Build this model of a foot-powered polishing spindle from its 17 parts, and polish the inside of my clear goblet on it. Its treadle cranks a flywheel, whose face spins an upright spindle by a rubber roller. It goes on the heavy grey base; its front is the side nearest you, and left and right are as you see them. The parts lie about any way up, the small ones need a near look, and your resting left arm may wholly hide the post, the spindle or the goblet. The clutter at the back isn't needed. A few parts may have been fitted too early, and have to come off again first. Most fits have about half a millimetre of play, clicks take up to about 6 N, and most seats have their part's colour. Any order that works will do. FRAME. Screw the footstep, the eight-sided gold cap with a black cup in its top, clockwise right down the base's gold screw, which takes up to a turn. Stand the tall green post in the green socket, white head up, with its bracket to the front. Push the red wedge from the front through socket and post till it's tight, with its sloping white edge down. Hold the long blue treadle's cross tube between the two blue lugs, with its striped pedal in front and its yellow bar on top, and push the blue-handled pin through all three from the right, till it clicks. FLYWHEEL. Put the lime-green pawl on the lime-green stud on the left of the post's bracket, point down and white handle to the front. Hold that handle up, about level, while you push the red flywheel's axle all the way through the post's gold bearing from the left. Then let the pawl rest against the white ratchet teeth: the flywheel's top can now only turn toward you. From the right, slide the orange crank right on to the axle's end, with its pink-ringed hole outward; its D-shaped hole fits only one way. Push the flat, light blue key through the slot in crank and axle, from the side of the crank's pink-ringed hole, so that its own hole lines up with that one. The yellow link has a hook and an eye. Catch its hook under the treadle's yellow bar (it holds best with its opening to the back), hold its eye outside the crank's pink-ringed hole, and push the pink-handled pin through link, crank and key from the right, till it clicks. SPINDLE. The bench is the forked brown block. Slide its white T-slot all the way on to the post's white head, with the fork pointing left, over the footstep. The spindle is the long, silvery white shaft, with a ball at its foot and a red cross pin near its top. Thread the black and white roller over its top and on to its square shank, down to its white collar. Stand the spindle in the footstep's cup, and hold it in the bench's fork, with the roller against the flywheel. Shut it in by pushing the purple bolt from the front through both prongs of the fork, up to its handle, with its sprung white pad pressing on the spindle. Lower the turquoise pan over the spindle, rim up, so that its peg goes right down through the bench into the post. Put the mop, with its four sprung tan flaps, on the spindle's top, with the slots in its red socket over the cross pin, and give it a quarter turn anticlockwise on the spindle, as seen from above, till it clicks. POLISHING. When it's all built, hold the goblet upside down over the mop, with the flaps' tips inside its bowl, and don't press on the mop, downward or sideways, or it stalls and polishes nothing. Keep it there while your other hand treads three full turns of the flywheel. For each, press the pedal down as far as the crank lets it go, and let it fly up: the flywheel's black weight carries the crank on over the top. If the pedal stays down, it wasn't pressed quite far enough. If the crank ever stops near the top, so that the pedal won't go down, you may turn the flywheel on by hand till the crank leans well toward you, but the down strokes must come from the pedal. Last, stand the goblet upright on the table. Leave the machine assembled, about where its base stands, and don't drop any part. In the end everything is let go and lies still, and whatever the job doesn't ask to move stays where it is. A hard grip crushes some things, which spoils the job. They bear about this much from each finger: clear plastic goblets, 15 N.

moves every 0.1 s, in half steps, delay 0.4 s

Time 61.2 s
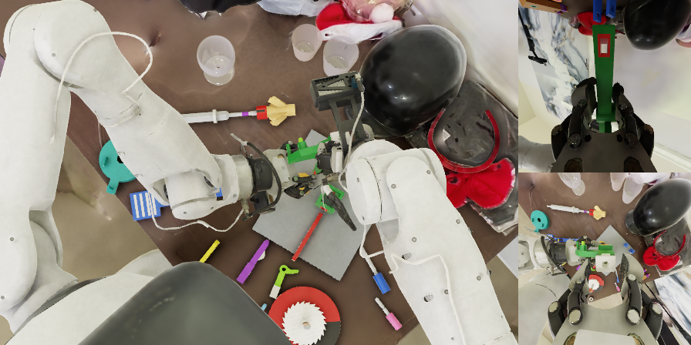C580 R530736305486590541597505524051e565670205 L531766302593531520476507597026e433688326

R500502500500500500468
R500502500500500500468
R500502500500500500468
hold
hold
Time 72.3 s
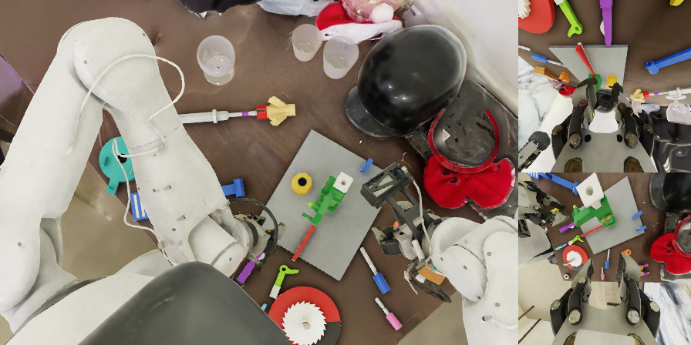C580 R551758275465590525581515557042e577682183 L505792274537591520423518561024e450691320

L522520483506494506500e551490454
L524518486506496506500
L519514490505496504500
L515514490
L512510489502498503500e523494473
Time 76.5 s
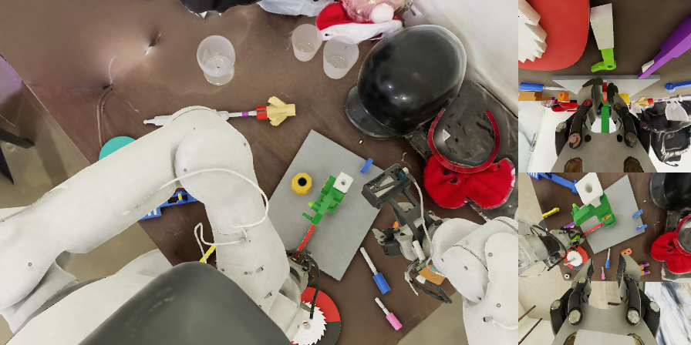C580 R551758275465590525581516556042e578682182 L518810264524589540414500551007e480701293

L503500505
hold
L502500506
L504500509
L505500511
L508500512e492508510
L506500508e494508509
hold
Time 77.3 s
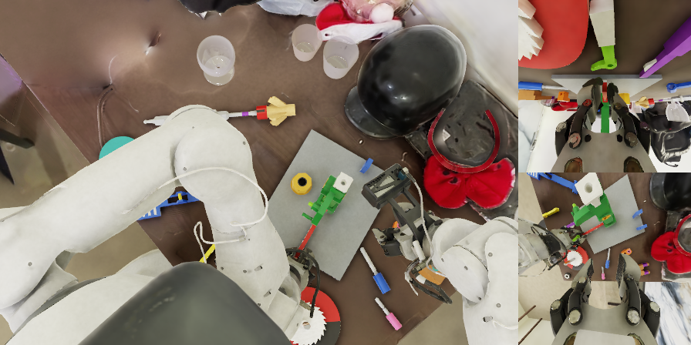C580 R551758275465590525581516556042e578682182 L519810265525588540414501551007e480701294

hold
hold
hold
L500498500
hold
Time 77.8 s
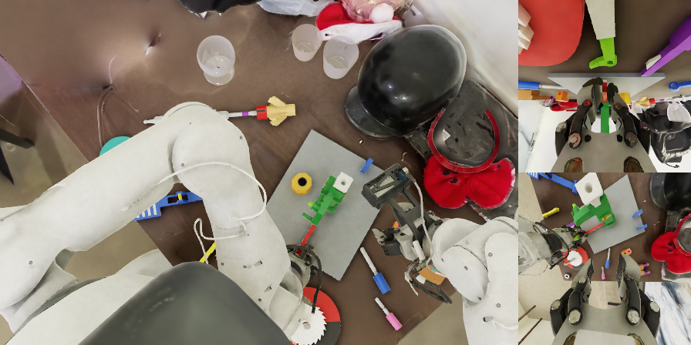C580 R551758275465590525581516556042e578682182 L519810266525588540414501551007e479702295

hold
L502500503
L504500507
L506500508
L505500511502500499493
L503498508
L501500504
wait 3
L507500510
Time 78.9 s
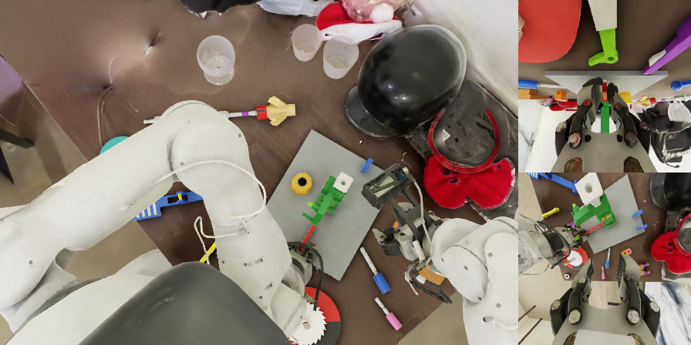C580 R551758275465590525581516556042e578682182 L520810268525588540414501551007e478702296

L510500519
L514498524
L514498524502500499493
L514498524
L512500526
L513500523502500499494
L510498519
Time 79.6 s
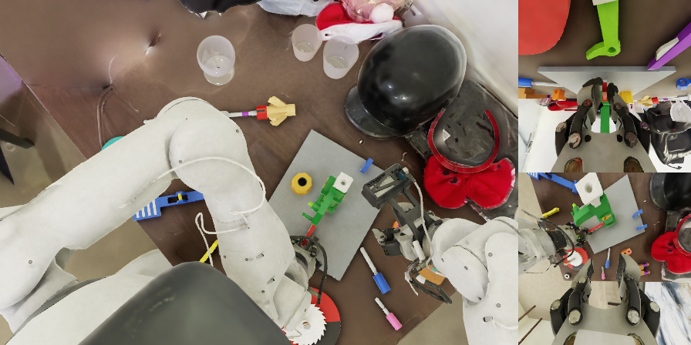C580 R551758275465590525581516556042e578682182 L522810271525588540414501551007e478701297

L507498514
L507500514
L507500514e506488494
L506500513e507486493
L506498513503500498493
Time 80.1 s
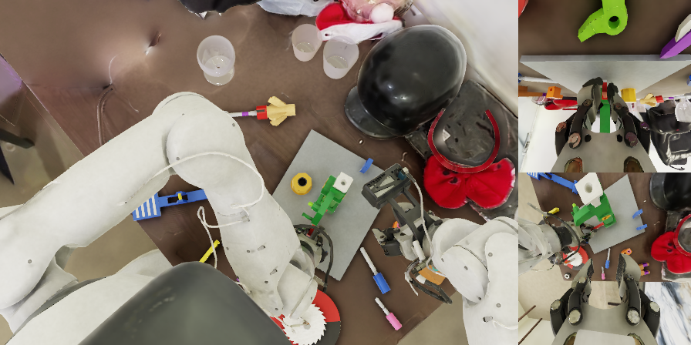C580 R551758275465590525581516556042e578682182 L525810276526587541414501551007e477700298

L508498512
L507498510
L506498508
L504498509
L504498509
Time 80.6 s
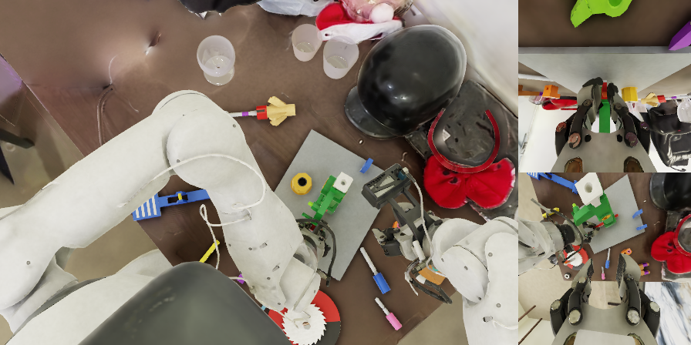C580 R551758275465590525581516556042e578682182 L526810278526587541414501551007e477698298

L506498508
L506498508
L504498509
L504498509
L506498508
L506498508
L504498509
L504498509
L506498508
L506498508502500499514
L504498509502500499511
L503498508502500499507
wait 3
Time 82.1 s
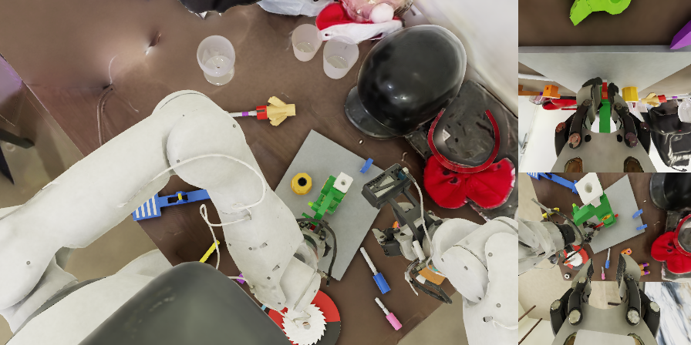C580 R551758275465590525581516556042e578682182 L526810278526587541414501551009e477698298

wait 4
R507526486497502495491 L496482491
R512552471494504492491 L491466482
R512564461494504492494 L488458479
R511562462496502493500 L479472483493490497500
R511562462493502493500 L471484486488482493500
R512562463493504493500 L468490485487482492500
R511564462494504494500 L468496488487482492519
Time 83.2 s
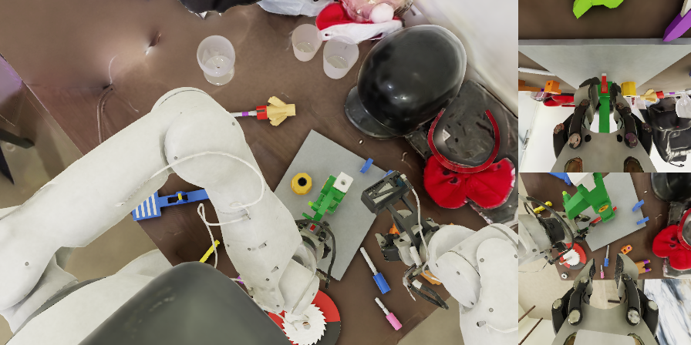C580 R553764272470592524583513554034e578684181 L525805277526587542414501551017e477696298

R512564461493504493500 L467500493484480491519
R511562462493502493500 L465504494484480491512
R509562463496502493500 L466502496486480493500
R512566461494504492500 L468504495484480491500e477502523
R510564460493504493500 L470502498484480491500
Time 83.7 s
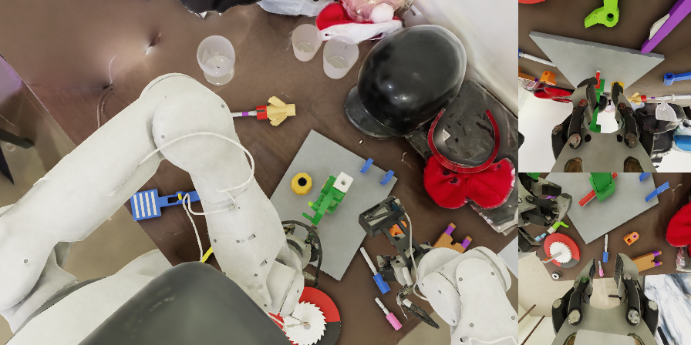C580 R557780263477595521585509551034e579688178 L519802274527589537408512537029e473694303

R509562463493502493500 L467504500486480493500
R512564461493502493500 L468504502484480491500
R511562462494504494500 L467504500486482493500
R506538477 L463504503482476491500
R501514490 L459504503480472487500
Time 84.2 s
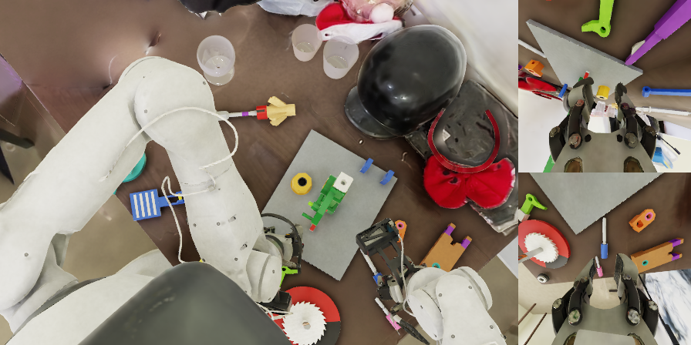C580 R561795254485597517587505548034e580693176 L512802274529591530405524517036e466695310

L453504505478470488500
L453504505478470488500
L457504507478470488500
L455504508478470488500
L456502510477470487500
